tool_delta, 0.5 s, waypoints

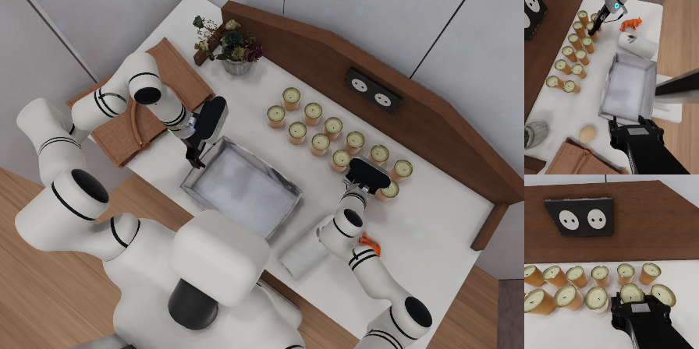R 279 1058 299, 37 75 55, 82 0 -57, 51. L -152 956 330, 20 98 -8, -36 0 -93, 61. Camera 1118, -1 96 27, 100 1 0

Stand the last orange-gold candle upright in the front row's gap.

R491500507500500500489 L500500500500500500501
